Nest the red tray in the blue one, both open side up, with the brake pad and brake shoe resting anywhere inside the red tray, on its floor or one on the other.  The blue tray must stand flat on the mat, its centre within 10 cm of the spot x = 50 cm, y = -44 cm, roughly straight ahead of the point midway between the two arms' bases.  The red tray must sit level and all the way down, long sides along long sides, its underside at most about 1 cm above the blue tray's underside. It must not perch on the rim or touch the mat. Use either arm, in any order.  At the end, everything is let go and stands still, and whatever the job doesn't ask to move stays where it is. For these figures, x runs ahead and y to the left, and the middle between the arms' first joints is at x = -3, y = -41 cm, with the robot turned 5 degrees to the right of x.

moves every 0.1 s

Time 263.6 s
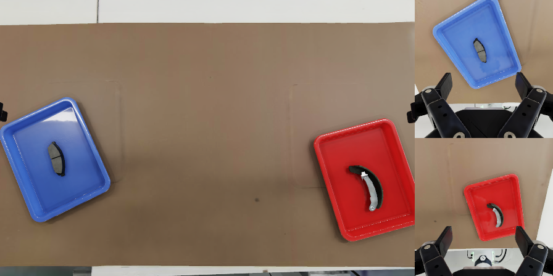C584 R598624272503600494600497500087e598577160 L377639276499599489600501499088e390580165

R491503499500500500464 L500500500500500500465
R483506498501499501464 L500500500500500500465
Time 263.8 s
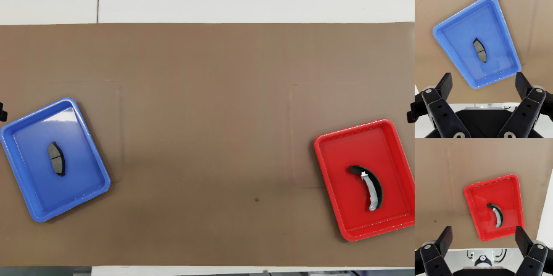C584 R597624272503600494600497501079e598577160 L377639276499599489600501499079e390580165

R466512495501499502465 L500500500500500500466
R451517493502499502481 L500500500500500500481
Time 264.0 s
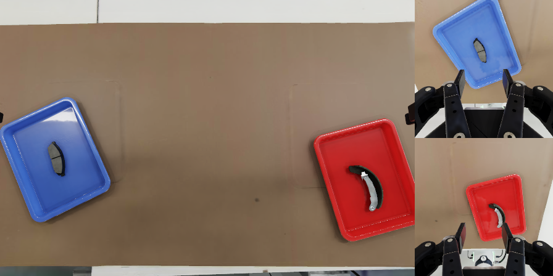C584 R595625272503600494600497502054e598577160 L377639276499599489600501499055e390580165

R432523490503498504500
R420526485504498506500
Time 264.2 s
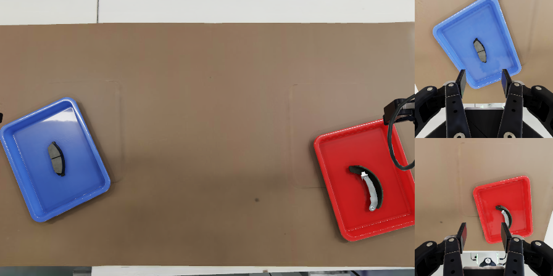C584 R586628273503600494600498503051e597577160 L377639276499599489600501499053e390580165

R414528481505497507500
R414528478506497508500
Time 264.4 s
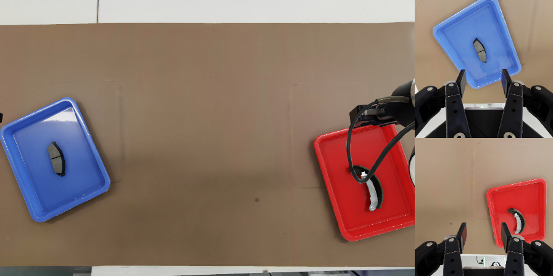C584 R570634272500600496600501506051e595576158 L377639276499599489600501499052e390580165

R415527477506497508500
R416527477506497509500
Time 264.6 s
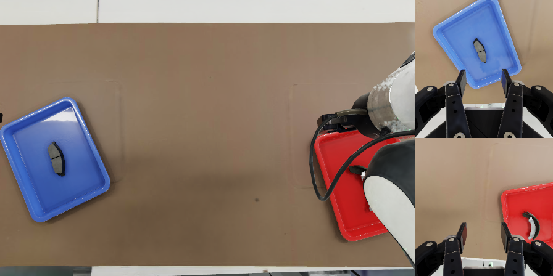C584 R559637270497600498600503508051e594576156 L377639276499599489600501499052e390580165

R417527478506496509500
R417527479506496509500
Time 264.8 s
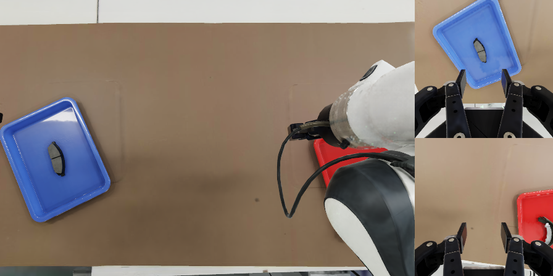C584 R546642268494600501599506511051e593576155 L377639276499599489600501499052e390580165

R417527480506496510500
R417527480506496510500
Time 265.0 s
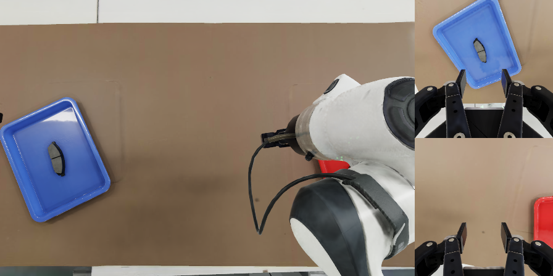C584 R530647265489599505598511515051e591576154 L377639276499599489600501499052e390580165

R417528482506496510500
R416529484505496510500
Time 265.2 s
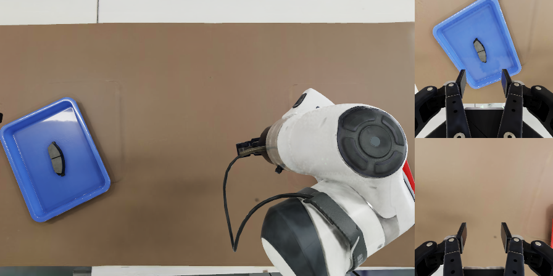C584 R521650263485599507597513518051e590576154 L377639276499599489600501499052e390580165

R414530487505495510500
R413531489504495510500
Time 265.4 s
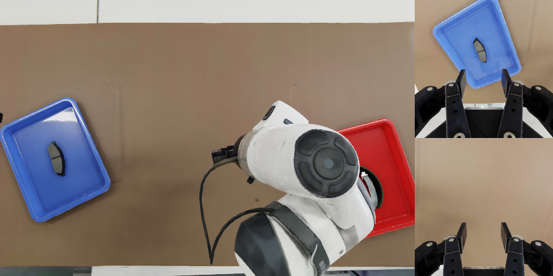C584 R505655259480597511596517523051e588577156 L377639276499599489600501499052e390580165

R412531490504495510500 L493506497500499499500
R411531490504495510500 L487512493501498499500
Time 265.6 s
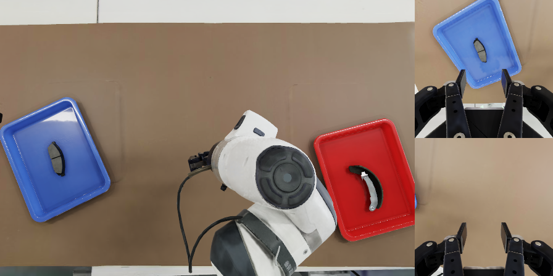C584 R495659258477597512595520526051e586578158 L376639276499599489600501500052e390580165

R411530491504496510500 L475524486502496497500
R411529493504496509500 L467532481503494495500
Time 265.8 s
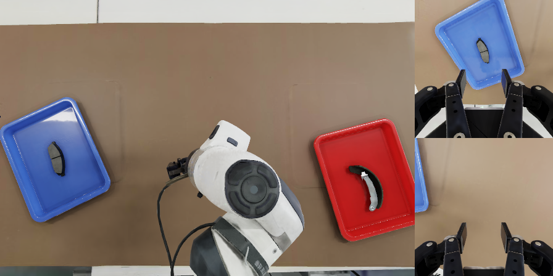C584 R482664255471595513593524529051e582579162 L373642276500599489600501502052e390580165

R410528495505496508500 L456543471505491491500
R409527497505495507500 L449549463507487489500
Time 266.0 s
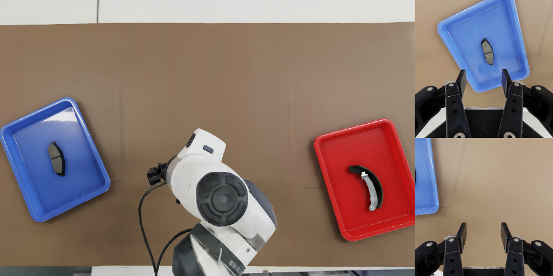C584 R467669252466593514590528532051e577582167 L364650273504599490600497508052e388579162

R408529499505495507500 L446554458509484487500
R407531500505496507500 L446556456510483486500
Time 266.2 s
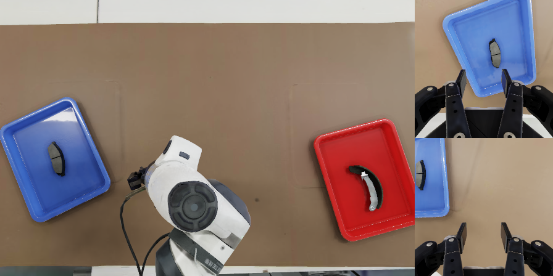C584 R454674250463592515588530536051e571586172 L353659267510599494598491517052e386578158

R409536503504497507500 L453561459510482485500
R410541505504497506500 L458565463510482485500
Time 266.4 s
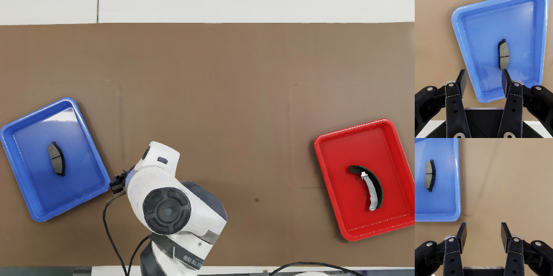C584 R445678249460590516587531538051e567590176 L346666263516599499596485524052e385578156

R415549511504498505500 L470573472510483487500
R418555515504499504500 L478580479509484488500
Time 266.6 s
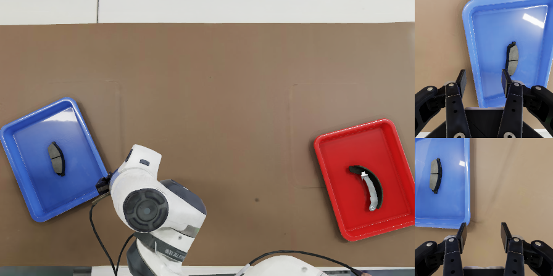C584 R431687248458589516585533540051e557599181 L338679256525597507590474534052e383578155

R428556518503500503500 L491579489507488491500
R437555520503500502500 L499577497505491493500
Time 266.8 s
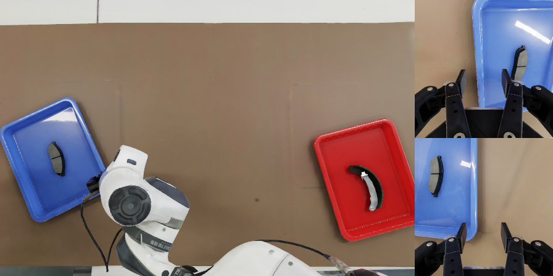C584 R423694248457589516585533541051e551606184 L337688254528595511587469538052e382578156

R449547521503501502500 L505565505503495496500
R459539521503501502500 L508554508502498499500
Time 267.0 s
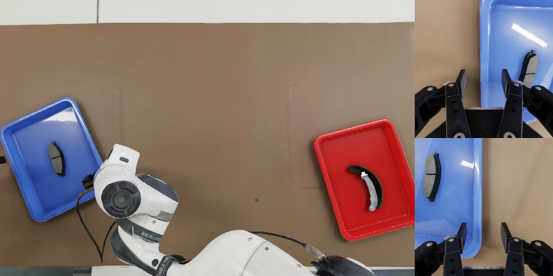C584 R415705250457589516584534541051e544617187 L337702253531594514584466542052e380580162

R469527518503502502500 L508539510
R477517516503502501500 L509527510
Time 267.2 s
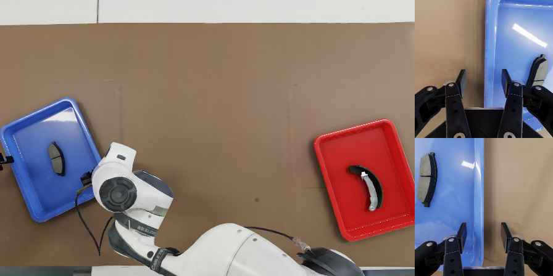C584 R411710251456588516584535541051e541624188 L338708254531594514584466542052e380581165

R484507512 L507515509
R489500510 L505507507
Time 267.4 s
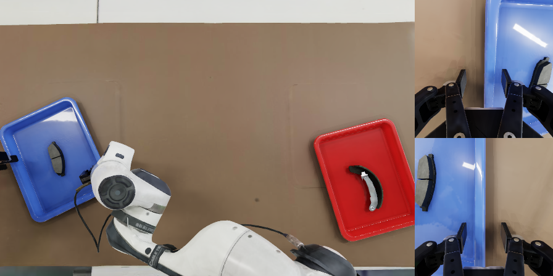C584 R409712252455588516584535541051e539627188 L338710254531594513584467542052e379582167

R493497507 L504502505
R496496506 L503501505
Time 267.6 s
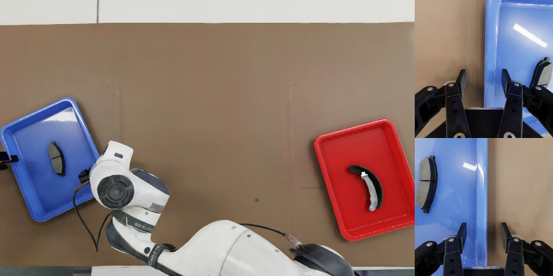C584 R409711253455588516584535541051e539628188 L339710255531594514584467542052e379582167

R497497506 L503501505
R497498505 L503501504
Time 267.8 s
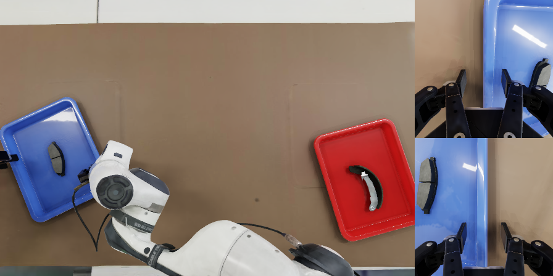C584 R409711253455588517584535541051e539628188 L339710255531594515584466542052e379582167

R497499504 L503501502
R497500502 L502501501
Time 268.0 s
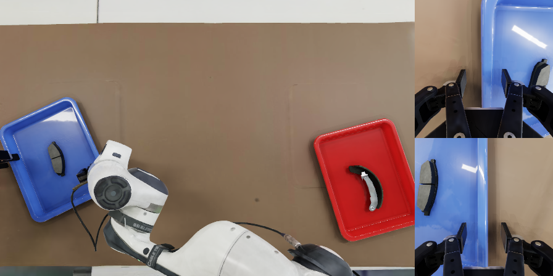C584 R408710254456588518585534541051e538628188 L339710256531594515585466541052e380582167

R498501502
hold
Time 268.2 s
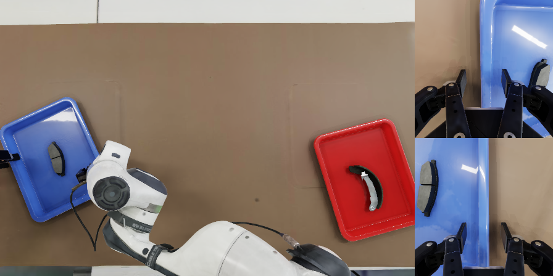C584 R408711254456588519585534541051e538629188 L339710256530594515585466541052e380582167

hold
hold
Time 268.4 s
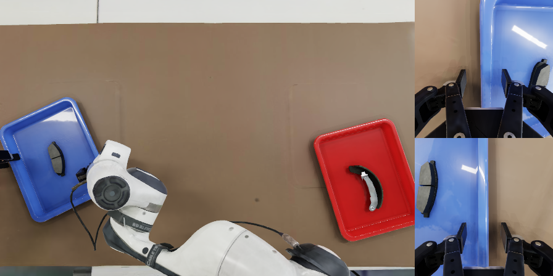C584 R408711254456588519585534541051e538629188 L339710256530594515585466541052e380582167

hold
hold
hold
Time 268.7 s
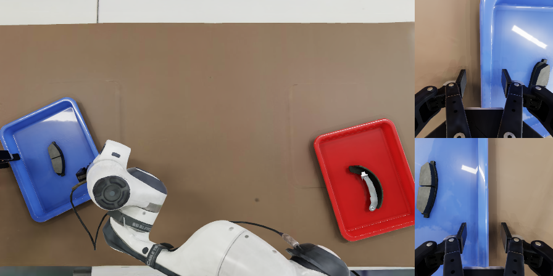C584 R408711254456588519585534541051e538629188 L339710256530594515585466541052e380582167

R501500499499499500460 L499500500500500499460
R501499499499499500460 L499499500500500499460
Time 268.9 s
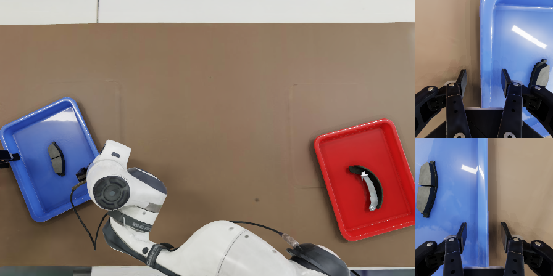C584 R408711254456588519585534541043e538629188 L340710256531594515585466541043e380582167

R501499499499499500460 L499500499500500500460
R501499499500499500465 L499500499499500500465
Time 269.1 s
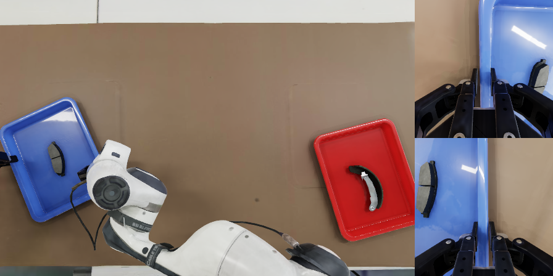C584 R408711254456588519585534541017e538629188 L340710256531594516584465541018e380582167

R501499499500499500481 L499500499499500500481
R501500500500500500484 L497501498499500500485
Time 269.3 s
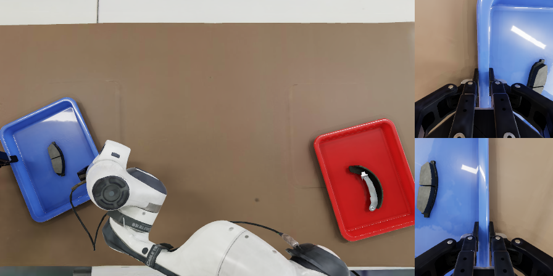C584 R408711254456588519585534541016e538629188 L340710256531594516584465541015e380582167

R502493500500500500484 L498494498499500500485
R503486500500500500484 L498487498499500500485
R510475501 L506476499
R517464502 L513465500
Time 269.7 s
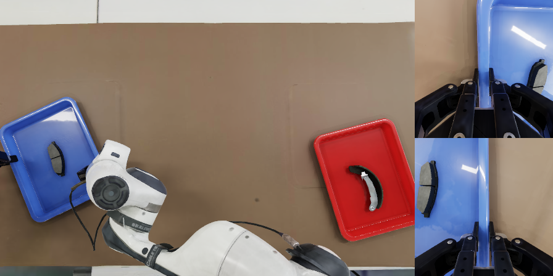C584 R408709254456588519585533541016e538628188 L340709257531594516584465541015e380581167

R537462504 L532462502
R555464504 L550464502
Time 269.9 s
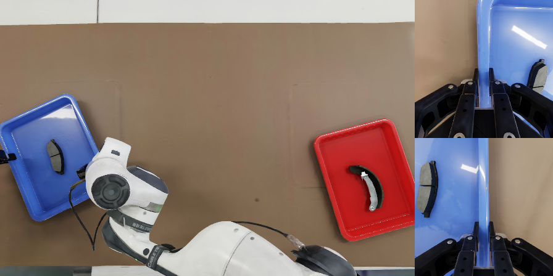C584 R411705256456588519585533541016e541624188 L343705258531593516584465541015e381580164

R577474503 L572474502
R592484501 L587483500
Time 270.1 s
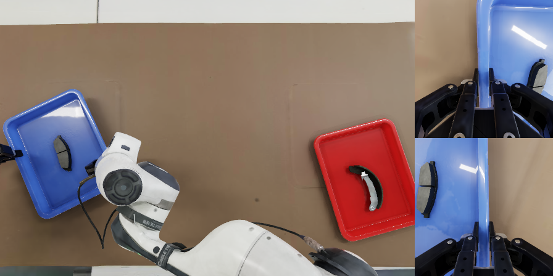C584 R420702259457588520585532541016e546617189 L353702261532593517584464541015e383579161

R601491499 L596490499
R604494496 L599492497
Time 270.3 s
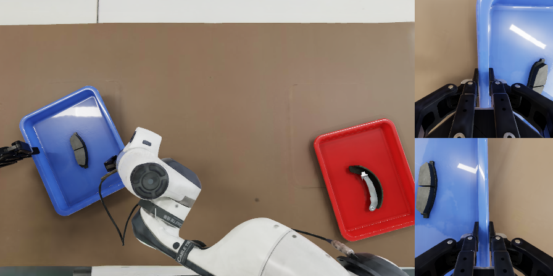C584 R430702261457588519585532541016e553610190 L362701262532593516584464541015e385579159

R603494495 L599492497
R602492495 L597492498
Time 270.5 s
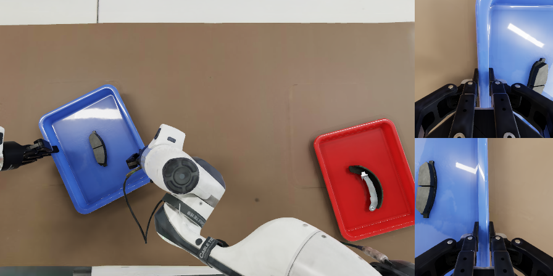C584 R448702263457589518585532542016e563601189 L380702263531594515584465541016e388578157

R600491496 L596491500
R599491497 L595491501
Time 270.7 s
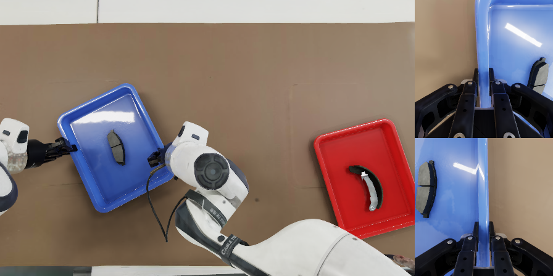C584 R458702263457589517585533541016e569597188 L391702264531594514585466541016e390578156

R598491498 L594491503
R597491499 L593492504
